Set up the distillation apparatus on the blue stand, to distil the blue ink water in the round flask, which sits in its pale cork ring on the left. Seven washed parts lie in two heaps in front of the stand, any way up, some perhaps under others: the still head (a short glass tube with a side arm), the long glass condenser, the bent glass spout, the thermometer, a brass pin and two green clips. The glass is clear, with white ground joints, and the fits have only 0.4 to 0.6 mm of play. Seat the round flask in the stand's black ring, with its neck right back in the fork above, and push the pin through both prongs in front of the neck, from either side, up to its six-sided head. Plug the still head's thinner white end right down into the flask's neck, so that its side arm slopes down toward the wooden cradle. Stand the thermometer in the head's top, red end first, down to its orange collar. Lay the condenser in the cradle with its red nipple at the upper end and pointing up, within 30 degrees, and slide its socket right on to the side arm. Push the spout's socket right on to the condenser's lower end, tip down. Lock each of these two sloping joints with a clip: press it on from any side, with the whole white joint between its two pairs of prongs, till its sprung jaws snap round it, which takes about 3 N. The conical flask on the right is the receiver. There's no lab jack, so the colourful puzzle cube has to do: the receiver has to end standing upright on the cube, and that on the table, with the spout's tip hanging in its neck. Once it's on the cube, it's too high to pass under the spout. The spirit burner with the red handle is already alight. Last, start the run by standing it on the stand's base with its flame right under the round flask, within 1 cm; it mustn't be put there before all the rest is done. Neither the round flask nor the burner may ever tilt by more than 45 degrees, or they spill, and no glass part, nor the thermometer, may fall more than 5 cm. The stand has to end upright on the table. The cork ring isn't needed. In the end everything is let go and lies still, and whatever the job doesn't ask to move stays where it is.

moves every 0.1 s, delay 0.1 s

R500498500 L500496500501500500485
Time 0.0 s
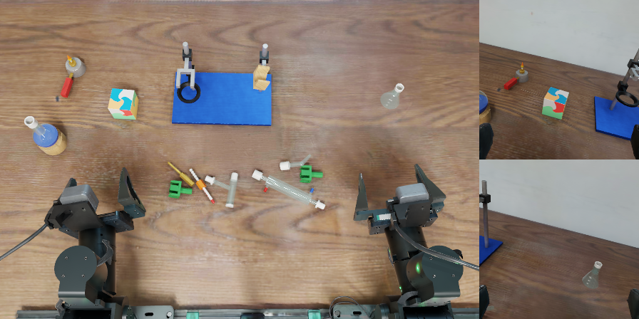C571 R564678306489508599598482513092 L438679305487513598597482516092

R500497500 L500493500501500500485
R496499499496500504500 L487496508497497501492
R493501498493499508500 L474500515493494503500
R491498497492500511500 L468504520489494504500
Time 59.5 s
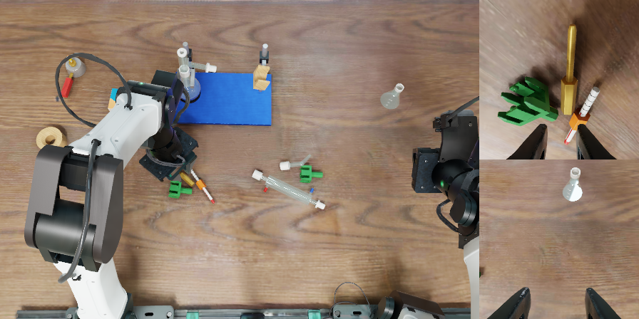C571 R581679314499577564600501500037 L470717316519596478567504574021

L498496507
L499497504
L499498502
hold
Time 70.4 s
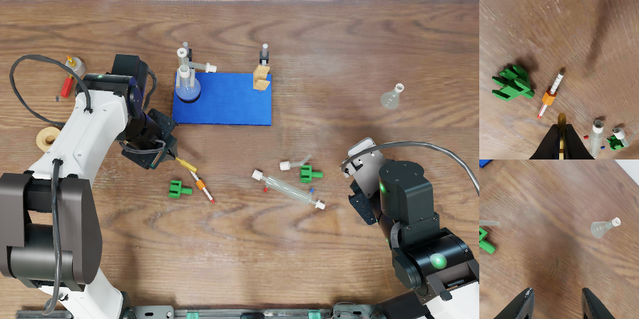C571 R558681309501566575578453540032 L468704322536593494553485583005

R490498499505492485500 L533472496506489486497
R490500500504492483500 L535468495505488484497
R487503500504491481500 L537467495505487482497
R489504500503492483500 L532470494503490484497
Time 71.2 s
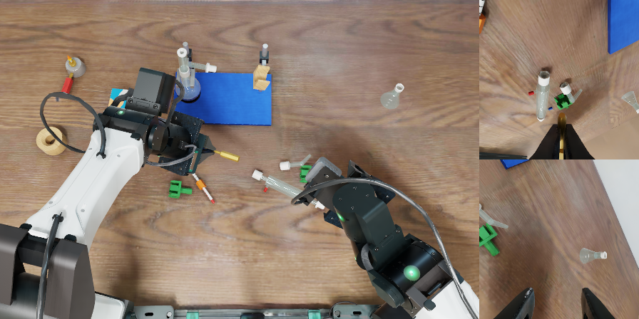C571 R546681307500558581550430550032 L488694321557581514529464589005

R488500499505491483500 L539474492499494482497
R487499499505491484500 L538477491498495483497
R488500498505491483500 L539484491496495485497
R488500498505491483500 L540489494496494487497
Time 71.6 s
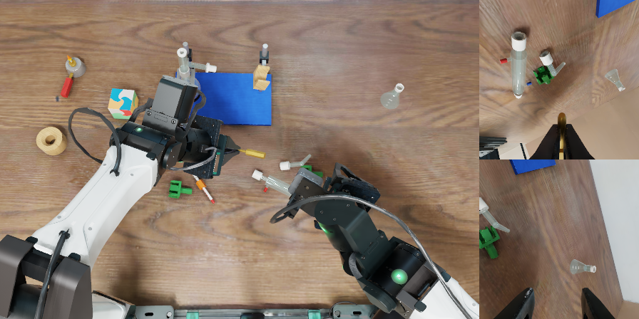C571 R541681306499555583535422552032 L500690321567572519519459589005

R487500499505491484500 L540494494495494489497
R484499498506489482500 L524497494495494493497
R481500497506487479500 L508501497495495497497
R479500496506486477500 L500500500497496498497
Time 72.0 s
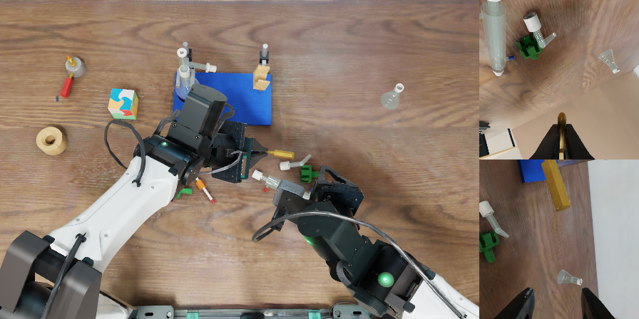C571 R535681305496552586516416552032 L512689319573565520511459591005

R478500497507486476500 L500496501
R478499498508486477500 L500496501
R479499498508486477500 L500496500
R484502504506488479500 L500496500
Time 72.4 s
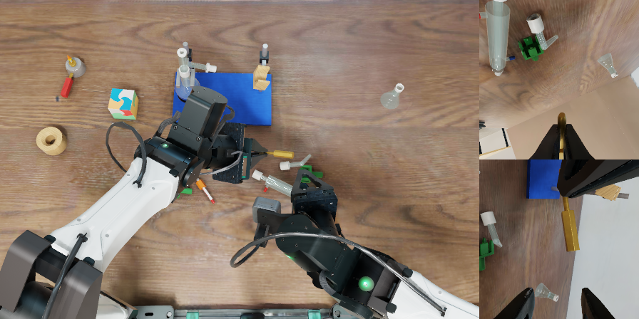C571 R526681304490547588491412547032 L512690319573565521508461592005

R489505508504491482500 L500496500
R494506508502494487500 L500496500
R496505508501496491500 L500496500
R497502510501497495500 L500496500
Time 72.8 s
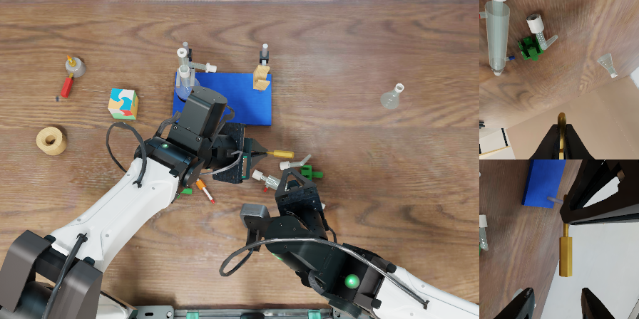C571 R522682305488545588475412541032 L512690319573565521508461592005

R496502510501498496500 L500496500
R496502509500498497500 L500496500
R496501509 L500496500
R495499510 L500496499
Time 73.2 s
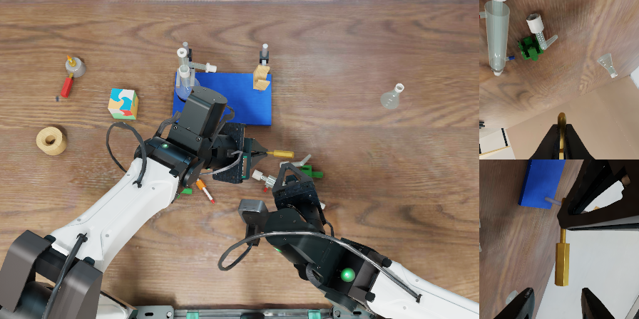C571 R521682308488545589472413540032 L512690319573565521508461592005

R494497509 L501497499
R494495507 L501498499
R495493506
R495491506
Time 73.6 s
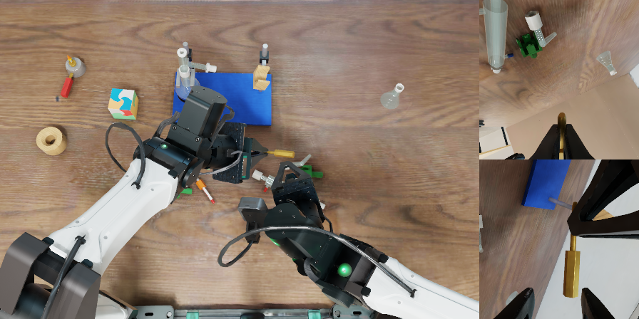C571 R521684309489546588470414541032 L512689319574564521508460591005

R495491506
R495492504
R497495503
R499498501
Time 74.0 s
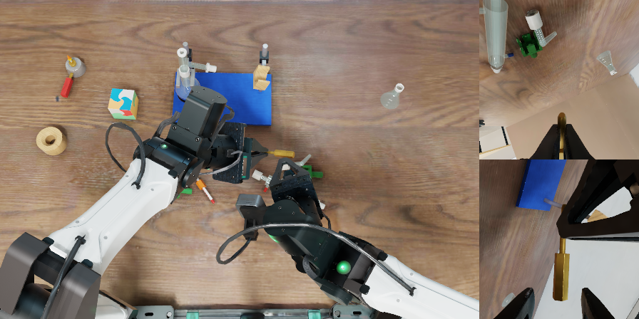C571 R520682310488545588471413540032 L512689319574564521508460592005

hold
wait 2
R500500503501501501500
R500502506
R501503505502501500500
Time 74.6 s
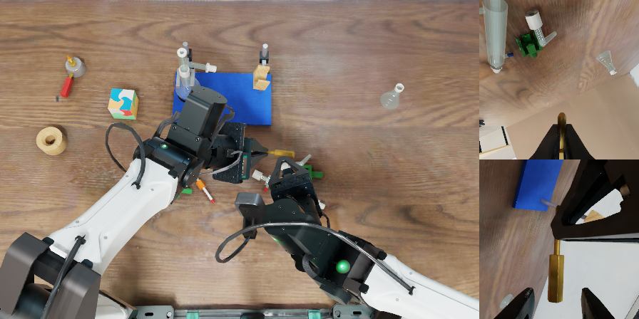C571 R519682311488544589472412539032 L512689319574564521508460591005

R501505505
R502507505501501499500
R504510503
R504511503
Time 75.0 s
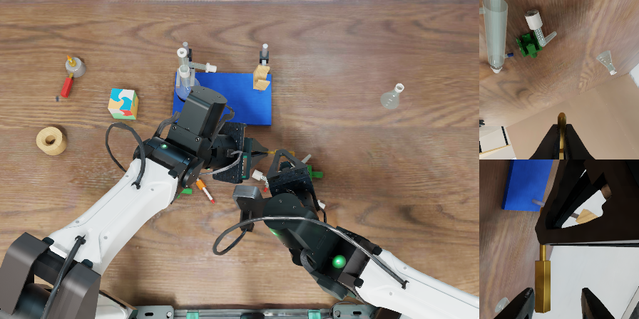C571 R519681314488541590474411537032 L512689319574564521508460591005

R504512504
R504512503
R506512504
R507510502
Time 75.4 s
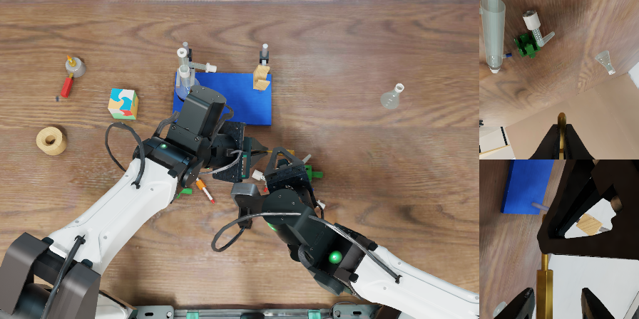C571 R518682315486542590473411537032 L512688320574564522508460591005

R500500500500500500500
R500500500
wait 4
R503500500505499499500
R505500500509497498500
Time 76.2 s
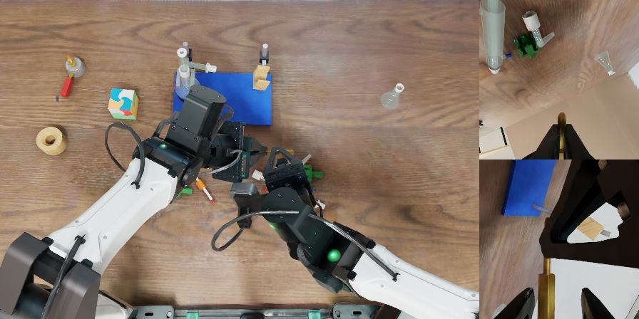C571 R517682315485541590473411536032 L512688320574564522507460591005

R500500500500500500500
R500500500500500500500
R500497501
R499496501502500503500
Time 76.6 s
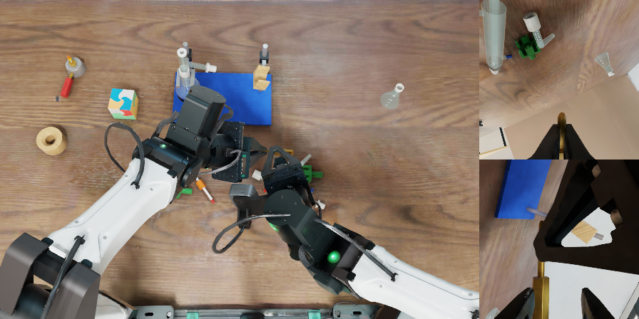C571 R516682316483538591472410532032 L511689320573564522507460592005

R502500500
R503500500
R505501499503501500500
R508502499505500498500
R512509497505500495500
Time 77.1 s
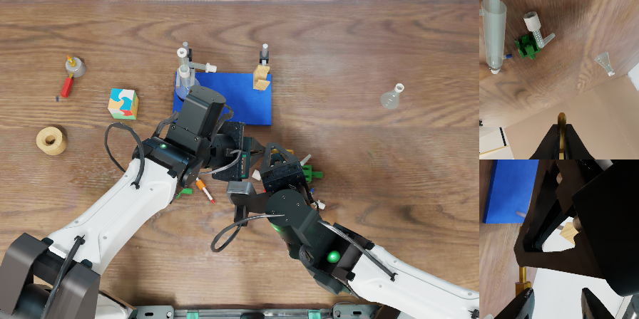C571 R514679317480533592476407528032 L512689319574564522507461592005

R517517495504500491500
R516517495503500491500 L499500502
R517517495503500490500 L498501502
R517516495503500490500 L498501503
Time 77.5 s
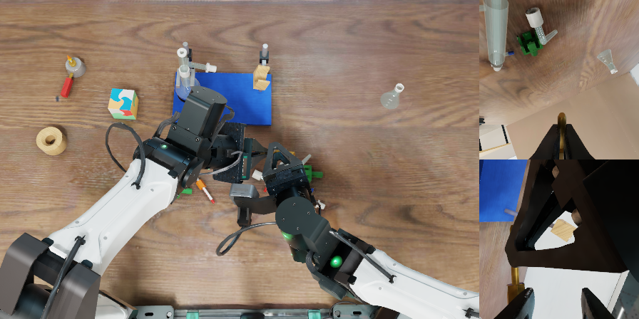C571 R516679316479527594475406521032 L512688319574564521508461592005

R515516495502500490500 L498501503
R515518494502500490500 L498500502
R517520494502500490500 L498501502
R516521495501500490500 L498501502
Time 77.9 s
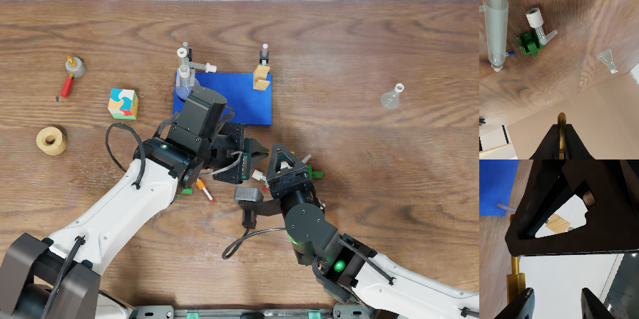C571 R517678316478521595473405514032 L512688319574564521508461592005

R514522496499501490500 L498500502
R512522496497501490500 L499500502
R512522496496502491500
R512522496496502492500
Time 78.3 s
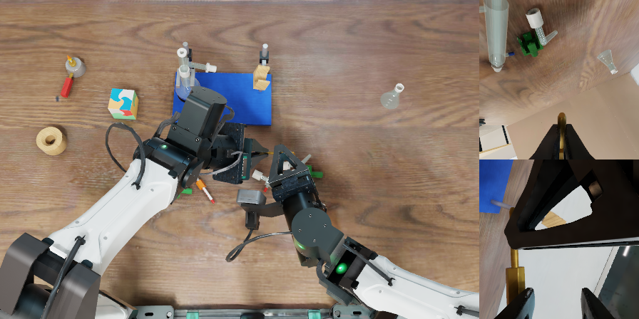C571 R518678316477518596471405511032 L512689319574564521508461592005

R512522496496502493500
R500500500500500500500
R500500500500500500500 L500496503
L500495503
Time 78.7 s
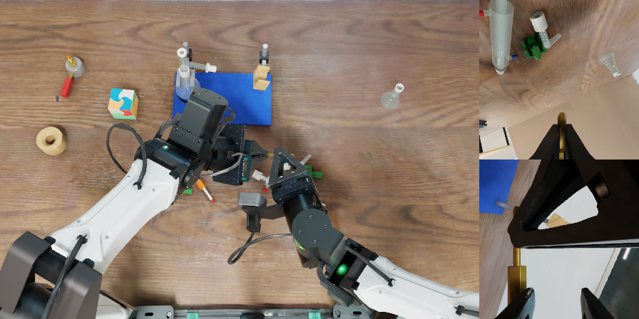C571 R518680315476519595469406511032 L512690318573565520509462592005

L500496503
R503502500500501499500 L500496503
R505504500499502498500 L500496503
R507507500498503497500 L500496502
R508507500498504497500 L501496502
R509510500498504497500 L501496502
R510511500498505497500 L501496502
R510513499497505496500 L501496502
R512515499496505495500 L501496502
R500500500500500500500 L501496502
R500500500 L501496502
R500502500 L501496502
R500502500 L501497501
R501503500 L502497500
R501503500 L502497500
R501505501499501498500 L502497500
R502507502 L502497500
